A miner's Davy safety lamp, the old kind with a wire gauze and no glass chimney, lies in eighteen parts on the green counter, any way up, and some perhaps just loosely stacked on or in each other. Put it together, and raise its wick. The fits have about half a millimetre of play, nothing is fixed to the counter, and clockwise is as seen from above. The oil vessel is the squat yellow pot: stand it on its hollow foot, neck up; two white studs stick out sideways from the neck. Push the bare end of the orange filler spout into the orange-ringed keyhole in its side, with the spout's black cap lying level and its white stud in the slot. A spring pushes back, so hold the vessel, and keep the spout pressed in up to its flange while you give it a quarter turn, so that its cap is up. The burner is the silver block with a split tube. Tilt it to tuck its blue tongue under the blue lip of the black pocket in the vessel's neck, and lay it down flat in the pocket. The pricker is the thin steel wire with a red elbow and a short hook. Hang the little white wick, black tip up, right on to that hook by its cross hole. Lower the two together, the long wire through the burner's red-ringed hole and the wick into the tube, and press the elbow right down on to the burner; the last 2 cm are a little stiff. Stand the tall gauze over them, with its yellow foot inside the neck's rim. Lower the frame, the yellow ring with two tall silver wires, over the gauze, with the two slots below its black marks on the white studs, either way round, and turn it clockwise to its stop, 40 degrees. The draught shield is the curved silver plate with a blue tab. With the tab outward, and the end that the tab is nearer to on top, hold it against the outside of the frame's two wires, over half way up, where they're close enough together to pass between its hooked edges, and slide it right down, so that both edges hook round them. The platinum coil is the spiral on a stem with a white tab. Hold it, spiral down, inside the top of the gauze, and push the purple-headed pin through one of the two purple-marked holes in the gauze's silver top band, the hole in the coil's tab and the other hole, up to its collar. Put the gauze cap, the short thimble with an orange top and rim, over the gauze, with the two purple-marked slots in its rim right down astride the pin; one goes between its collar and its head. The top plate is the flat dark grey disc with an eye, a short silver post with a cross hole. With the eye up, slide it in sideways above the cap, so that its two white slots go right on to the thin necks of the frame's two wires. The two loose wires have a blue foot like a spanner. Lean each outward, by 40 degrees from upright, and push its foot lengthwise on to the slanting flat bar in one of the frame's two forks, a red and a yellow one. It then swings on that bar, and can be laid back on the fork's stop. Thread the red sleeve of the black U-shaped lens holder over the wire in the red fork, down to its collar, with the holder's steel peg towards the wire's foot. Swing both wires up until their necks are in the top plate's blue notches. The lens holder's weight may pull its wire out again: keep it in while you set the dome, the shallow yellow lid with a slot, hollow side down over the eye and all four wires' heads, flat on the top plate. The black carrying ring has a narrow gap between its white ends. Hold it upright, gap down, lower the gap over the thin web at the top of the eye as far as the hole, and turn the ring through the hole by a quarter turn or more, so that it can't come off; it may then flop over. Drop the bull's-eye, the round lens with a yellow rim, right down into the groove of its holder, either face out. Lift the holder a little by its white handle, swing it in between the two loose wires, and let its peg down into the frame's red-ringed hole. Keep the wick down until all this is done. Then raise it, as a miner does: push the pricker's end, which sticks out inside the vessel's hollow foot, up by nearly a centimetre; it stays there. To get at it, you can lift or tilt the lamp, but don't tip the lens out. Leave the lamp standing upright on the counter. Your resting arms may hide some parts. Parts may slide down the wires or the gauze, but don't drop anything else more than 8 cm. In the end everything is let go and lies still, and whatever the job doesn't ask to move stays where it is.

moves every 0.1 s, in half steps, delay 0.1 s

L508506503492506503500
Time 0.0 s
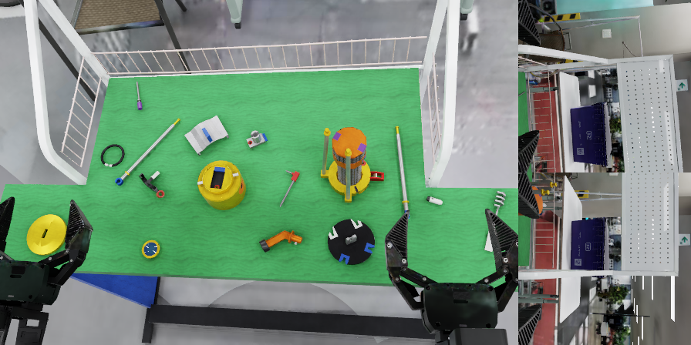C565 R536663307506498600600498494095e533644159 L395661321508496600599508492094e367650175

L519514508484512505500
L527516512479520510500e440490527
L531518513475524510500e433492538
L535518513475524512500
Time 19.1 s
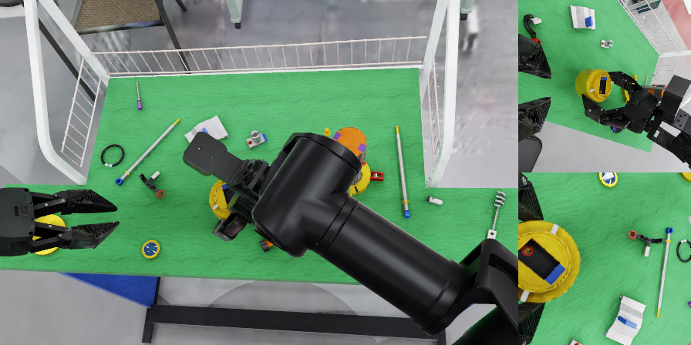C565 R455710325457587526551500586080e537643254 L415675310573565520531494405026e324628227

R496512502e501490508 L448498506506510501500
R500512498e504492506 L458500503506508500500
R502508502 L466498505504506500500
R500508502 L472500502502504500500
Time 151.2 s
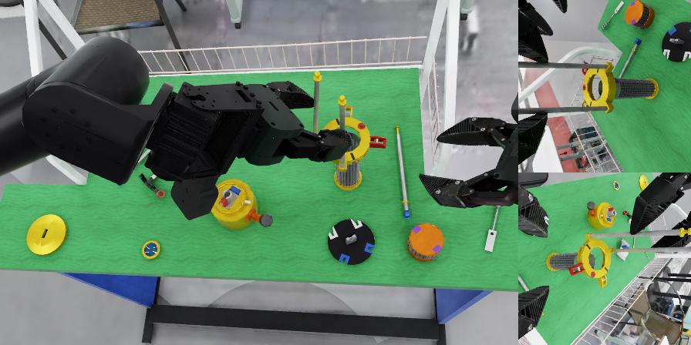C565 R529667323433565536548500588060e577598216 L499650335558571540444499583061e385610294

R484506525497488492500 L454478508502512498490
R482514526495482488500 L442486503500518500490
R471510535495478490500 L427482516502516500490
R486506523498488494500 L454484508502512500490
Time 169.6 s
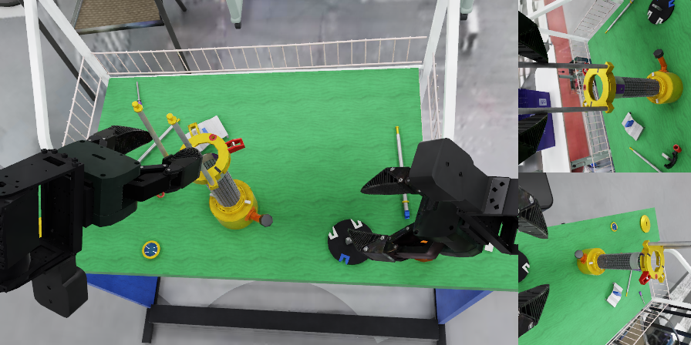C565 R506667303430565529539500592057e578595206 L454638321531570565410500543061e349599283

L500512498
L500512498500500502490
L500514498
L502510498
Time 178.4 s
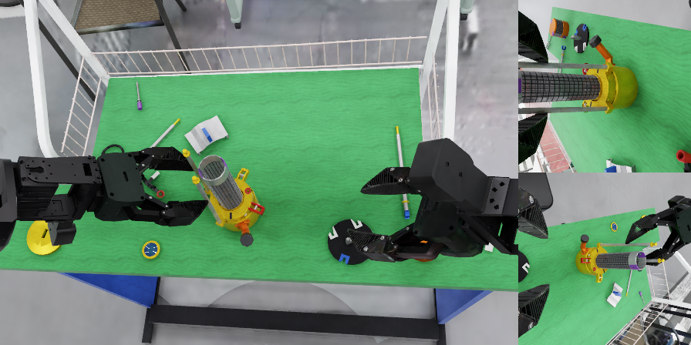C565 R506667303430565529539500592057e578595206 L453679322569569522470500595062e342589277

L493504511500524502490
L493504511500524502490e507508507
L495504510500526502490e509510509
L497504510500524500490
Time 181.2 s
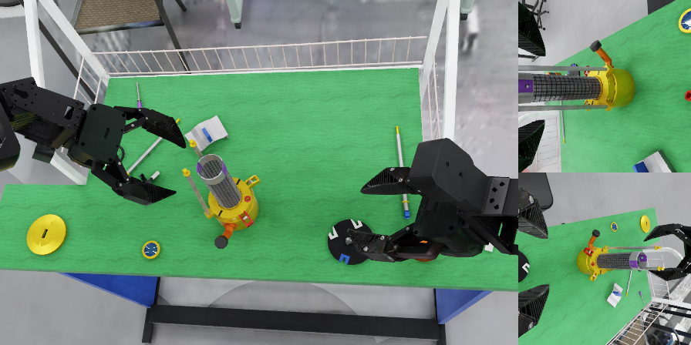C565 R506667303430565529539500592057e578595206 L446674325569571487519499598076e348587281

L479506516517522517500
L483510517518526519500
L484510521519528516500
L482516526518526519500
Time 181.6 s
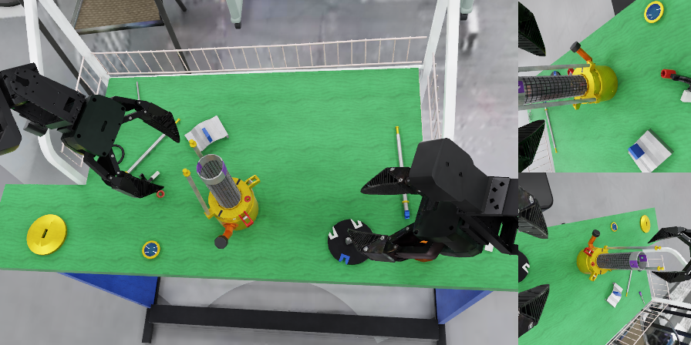C565 R506667303430565529539500592057e578595206 L441677329555582486540488591076e352584284

L482518528518524521500
L487518531518526521500
L487520533516526521500
L489524539516524521500
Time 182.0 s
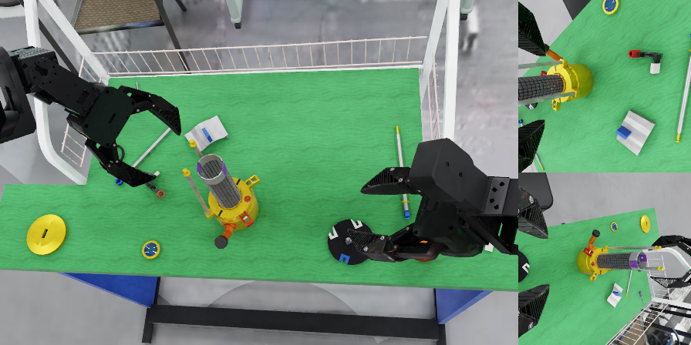C565 R506667303430565529539500592057e578595206 L439680335541590488557485581076e360583287

L489528541516522523500
L494532543516522525500
L500534542518522525500e556516521
L504540544518520525500e562522521
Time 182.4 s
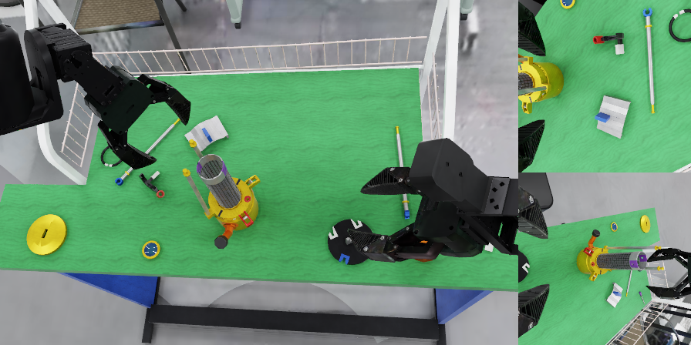C565 R506667303430565529539500592057e578595206 L437687344522597495573487568076e371584292

L512540545516518525500
L516540543516516525500
L513536535514512523500
L510532529512510519500
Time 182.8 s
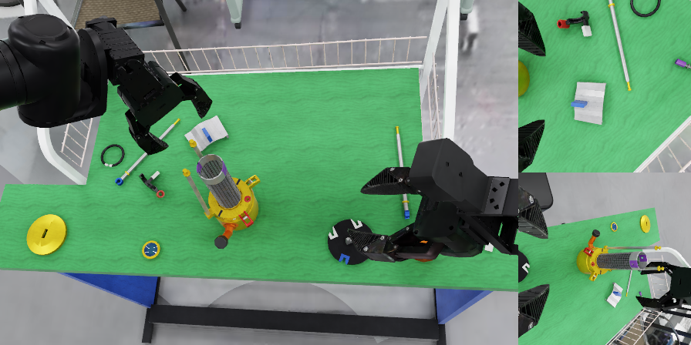C565 R506667303430565529539500592057e578595206 L440695353504600506583494556076e385588295

L510524523509508513500
L507520517507504511500
L505516514505502510500
L507514509505502508500
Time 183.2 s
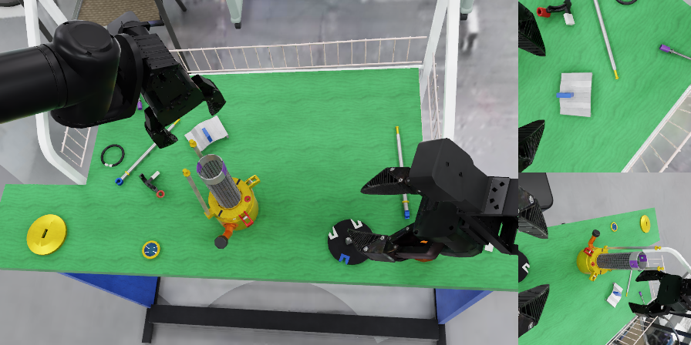C565 R506667303430565529539500592057e578595206 L442698357497599511585497553076e393591296

L503512510504502506500
L505512508504504506500
L505512508504504506500
L507512507502502506500
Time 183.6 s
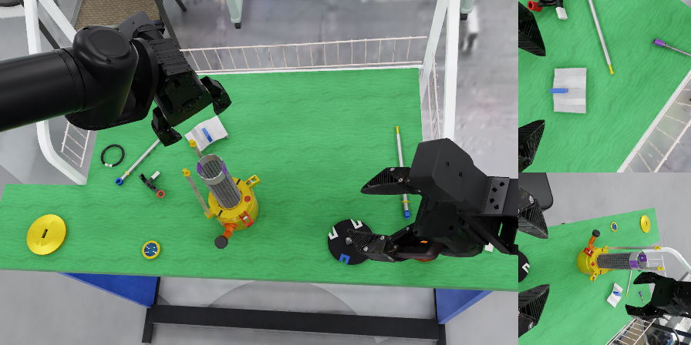C565 R506667303430565529539500592057e578595206 L443701359493599514586499551076e397593296

L502508506
hold
hold
hold
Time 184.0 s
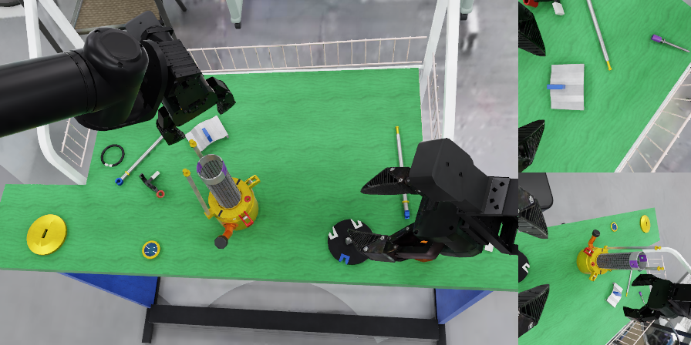C565 R506667303430565529539500592057e578595206 L443702359492599515586500551076e398594296

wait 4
L500502500500492494493
L498502498499482488493
L494504499499474482494
L496504498498470480500
L496504500496468478500
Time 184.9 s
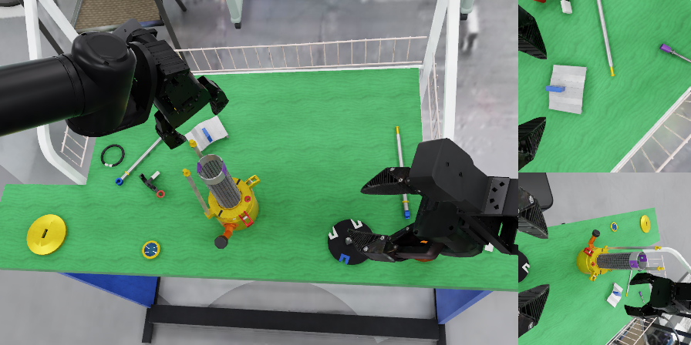C565 R506667303430565529539500592057e578595206 L442703360502599513573490567070e392594296

L500506498496468478500
L500506498496466480500
L502504496494466480500e460524497
L502504498494468480500e459528495
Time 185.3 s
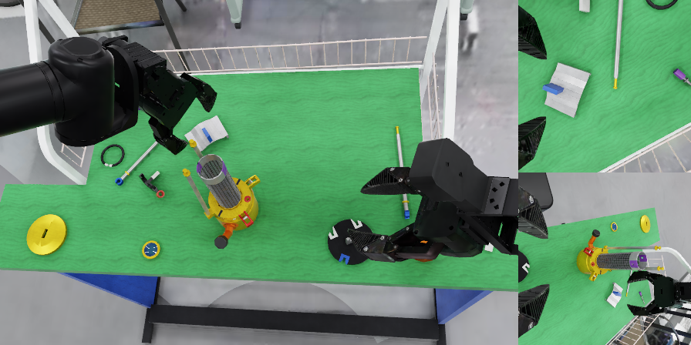C565 R506667303430565529539500592057e578595206 L442703360512599512555483582070e386596295

L502506498494466480500
L506504500494466480500
L504504500495466482500
L502502500495466482500
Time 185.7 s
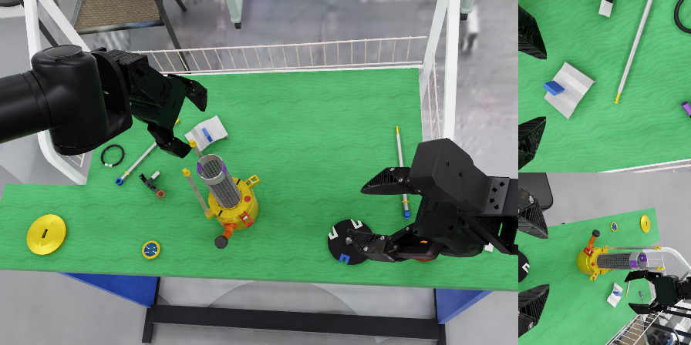C565 R506667303430565529539500592057e578595206 L442705360523596513527481594070e379601294

L504502500495466482500
L500502502495466482500
L502502500495466482500
L500500500493464485500
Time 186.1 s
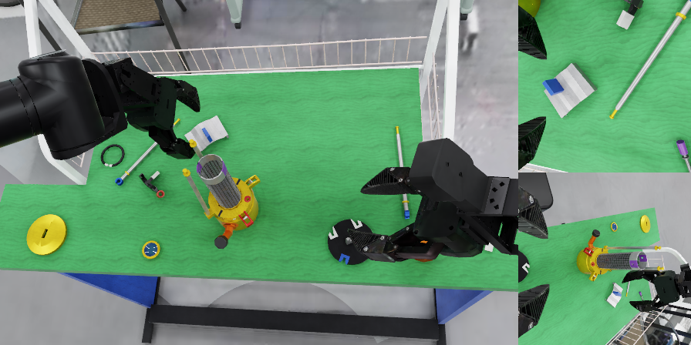C565 R506667303430565529539500592057e578595206 L442705360531594516503483598070e375603293

L502500500493466485500
L500500502495466484500
L496504502495464484500
L496506502493466483500
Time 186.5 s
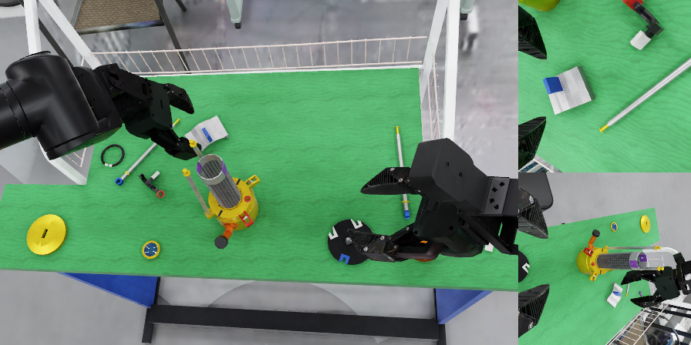C565 R506667303430565529539500592057e578595206 L441706361537591520476488596070e370607292

L494508504493466483500
L492506505497478490500
L494506504498486494500
L496508504495484492500
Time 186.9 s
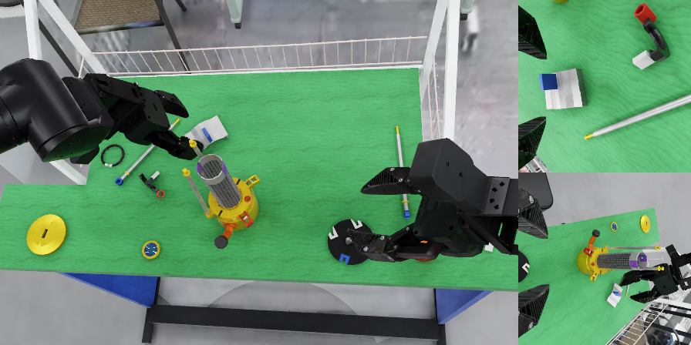C565 R506667303430565529539500592057e578595206 L441708361541588524457495590070e367611290

L493512507495482492500
L491510507495484492500
L494504504498490496500
L496500504
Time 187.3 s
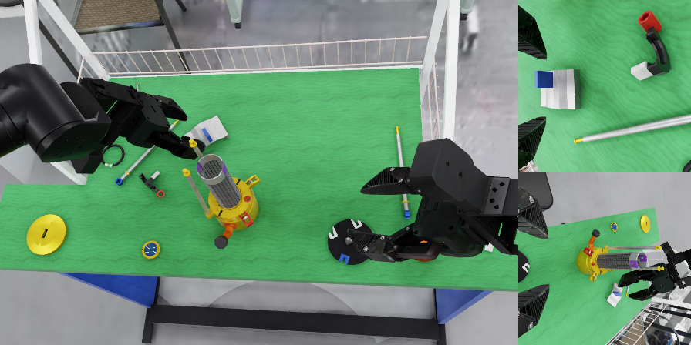C565 R506667303430565529539500592057e578595206 L439710362542587526450499586070e367613289

hold
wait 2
L504508502
L508516503
L508518503
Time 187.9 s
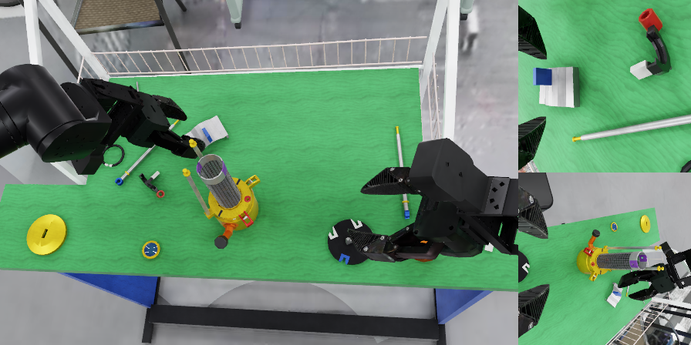C565 R506667303430565529539500592057e578595206 L440711363542587526449499586070e367614289

L504514502
L502512502
L506512503
L506514503
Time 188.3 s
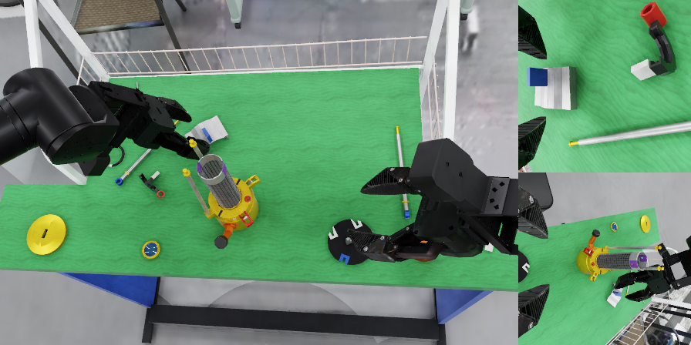C565 R506667303430565529539500592057e578595206 L442714363542587526449499586070e370616290

L506514503
L502510504
L500504502
hold
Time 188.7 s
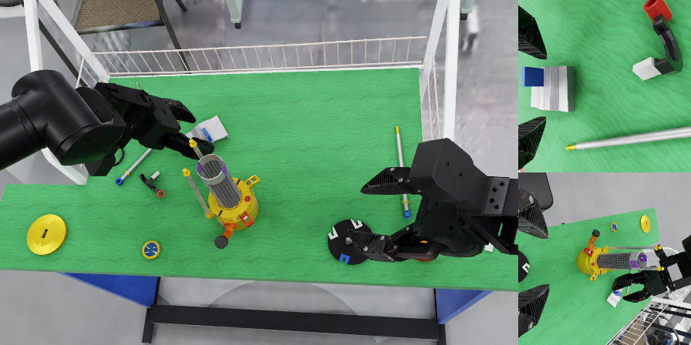C565 R506667303430565529539500592057e578595206 L442715364542587526449499586070e371617290

hold
hold
L498500500500502498460
L500500500500502498460
L496502500500500500460
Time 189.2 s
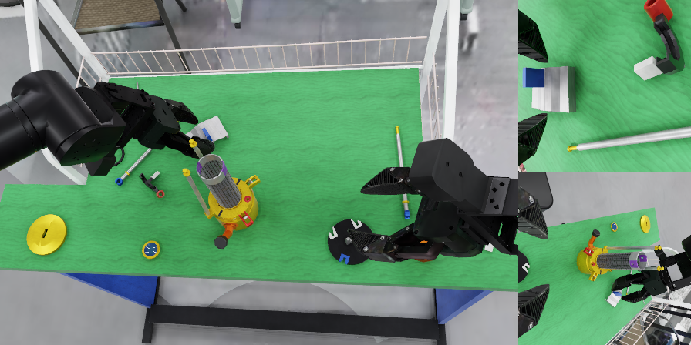C565 R506667303430565529539500592057e578595206 L443715364543586525450500586052e371617290

L498502500500500502460
L498502500500500502460
L498502500500500500460
hold
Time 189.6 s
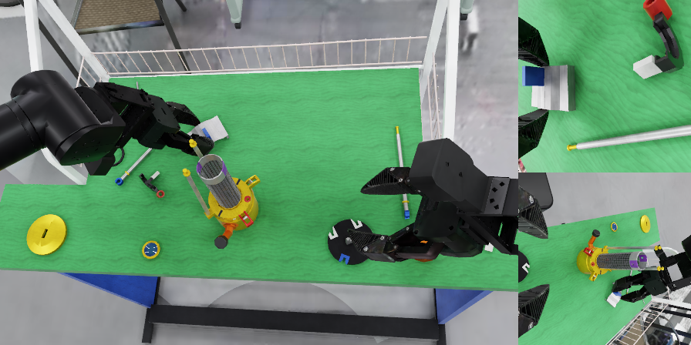C565 R506667303430565529539500592057e578595206 L443715364543586525450500587052e371617290

hold
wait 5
L498478500
L498454500
L488446481502504500490
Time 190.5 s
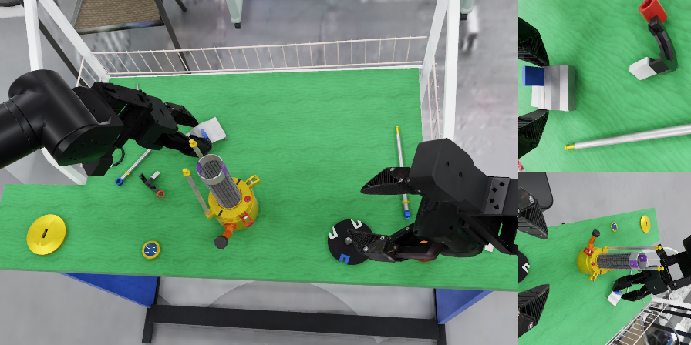C565 R506667303430565529539500592057e578595206 L441711362543587525450500587052e367615289

L481450459502508498490
L481468459500508498490
L483472459502510498490
L474470452502514500490
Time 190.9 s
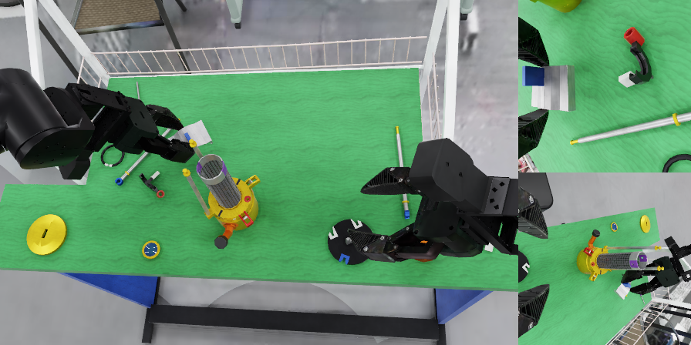C565 R506667303430565529539500592057e578595206 L436706355544587523454500589052e358611286

L461470447500514500490
L483476465500510498490
L477484468502512498490
L466482459502516498490
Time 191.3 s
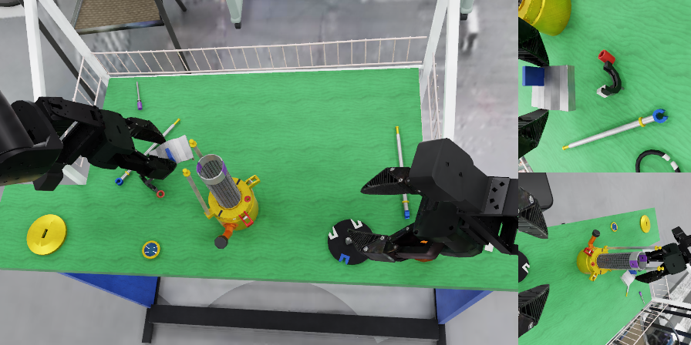C565 R506667303430565529539500592057e578595206 L429702346546586519462500593052e348607281

L452484452500516500490
L477484468500512498490
L475492470502514498490
L461496463502518498490
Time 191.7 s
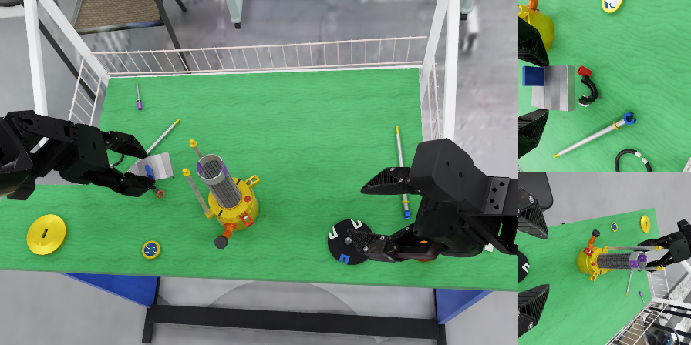C565 R506667303430565529539500592057e578595206 L421701339548586515472500596052e340605274

L446502454500516500490
L472498472500510498490
L476506472500512498490
L465514465502516498490
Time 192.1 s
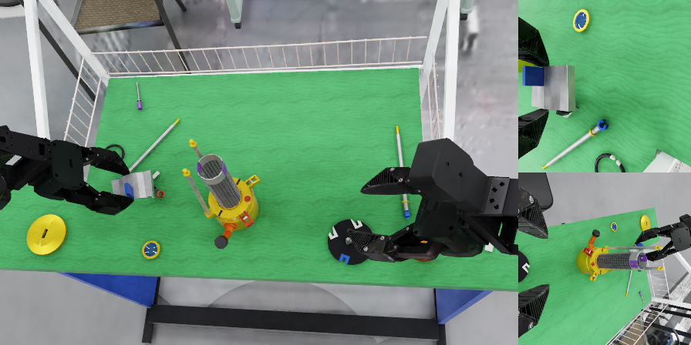C565 R506667303430565529539500592057e578595206 L410703330550586509483500599052e333605266

L454522460500512500490e471512460
L478512474500508498490
L489510483500506498490
L485514487502508498490
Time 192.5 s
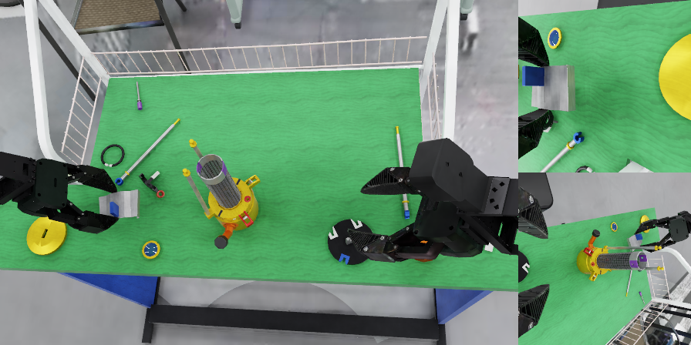C565 R506667303430565529539500592057e578595206 L404707325550586506489500599052e329606261

L481518484
L489510491
L500510498
L504512504
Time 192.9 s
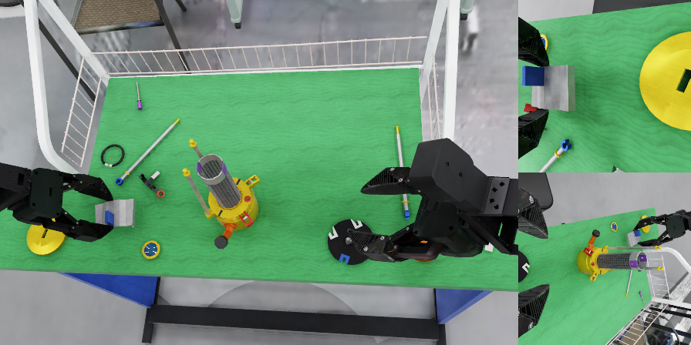C565 R506667303430565529539500592057e578595206 L401710323551586505490500600052e329607260

L504514502
L504506504
L504506504
L504508504
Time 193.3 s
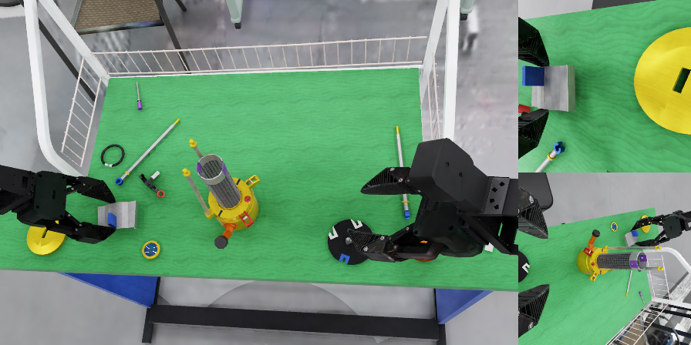C565 R506667303430565529539500592057e578595206 L402712323551586505490500600052e329608261

L504512502
L504512502
L504504504
L504498504
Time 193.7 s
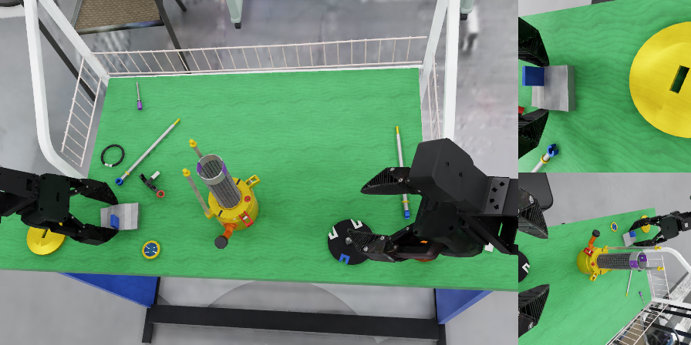C565 R506667303430565529539500592057e578595206 L402715323551586505490500600052e330609261

L502498502
L504498502
L504498502
L502498502
L502498502
L504498502
L504498502
L502498502
L502498502
L504498502
L504498502
L502498502
L502498502
L504498502
L504498502
L502498502
L502498502
L504498502
L504498502
L502498502
L502498502
L504498502
L504498502
L502498502500502500516
L502498502500502500516
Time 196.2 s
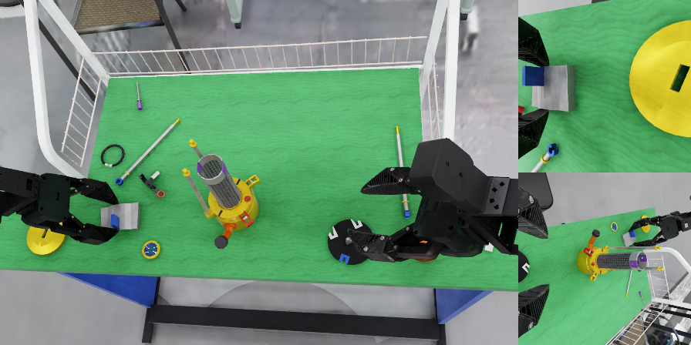C565 R506667303430565529539500592057e578595206 L402715323551586505491500600052e330609262

L504498504500500500514
L506496503500500500507
L504496504
L504494504
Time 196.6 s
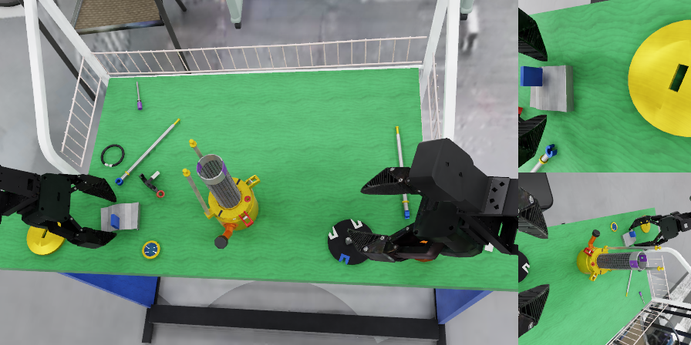C565 R506667303430565529539500592057e578595206 L401715322550586504491500600066e330609262

L504494504
L504496504
L504496504
L504494504
L506494503
L506494503
L504494504
L506494503
L506494503
L504494504
L506494503
L506494503
L506494503
L506494503
L506494503
L504496504
L502498502
hold
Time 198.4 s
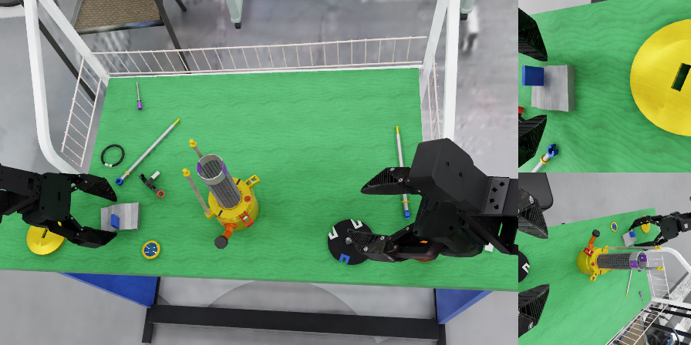C565 R506667303430565529539500592057e578595206 L402714322551586504491501600066e329608261

hold
L488478501
L478458500
L480464502502492502500
L494476497502484502500
L503488490502474504500
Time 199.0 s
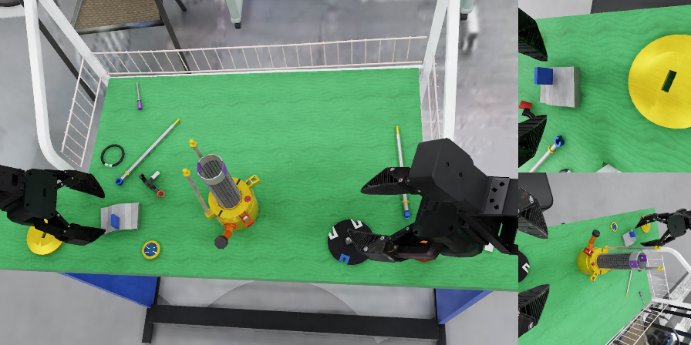C565 R506667303430565529539500592057e578595206 L398709322549587508485500599066e327606258

L507492491502466506500
L513494487500466504500
L511494491502466504500
L507498491502464504500
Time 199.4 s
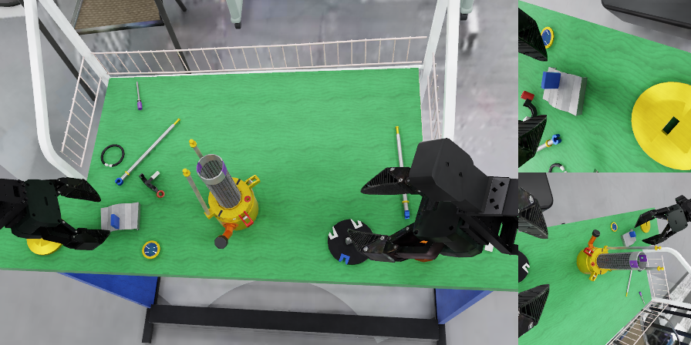C565 R506667303430565529539500592057e578595206 L400708321542588522459497591066e325605255

L509498489502466502500
L507498489504466502500
L505498492504464502500
L505498492504464500500
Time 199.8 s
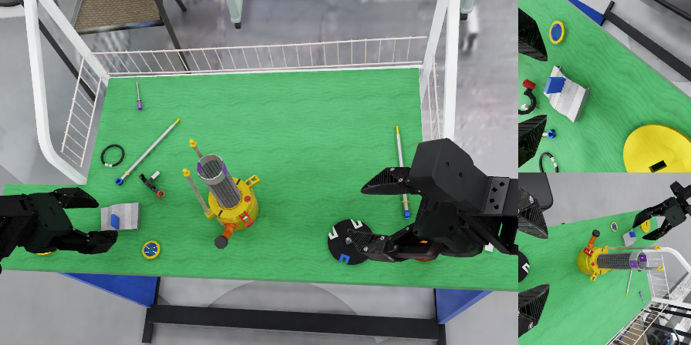C565 R506667303430565529539500592057e578595206 L401707320533588535436494576066e325606254

L507498493506464500500
L505498492508464499500
L505498492508466497500
L505498490506466496500
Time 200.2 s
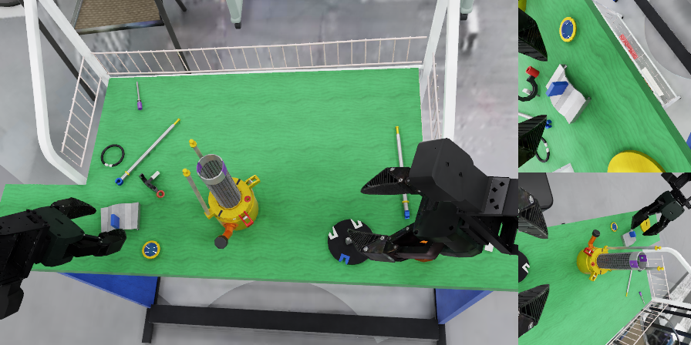C565 R506667303430565529539500592057e578595206 L402706320522585548417490556066e325608253

L503498488508464495500
L505500486510466495500e499526488
L505500484507466493500e501530488
L505498486509466491500
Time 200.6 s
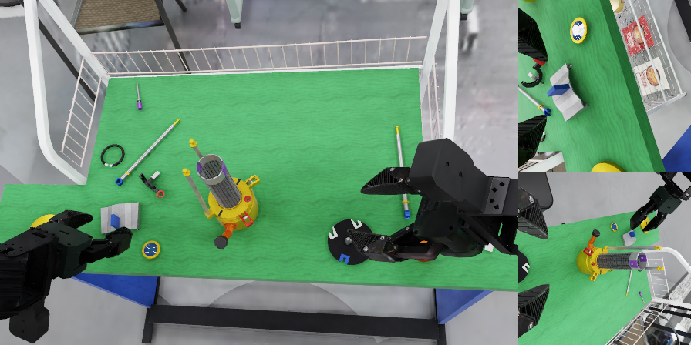C565 R506667303430565529539500592057e578595206 L401705318509580559404491527066e325613251

L503498486511466491500
L502500482511466491500
L502498480511468491500
L500498478509470491500
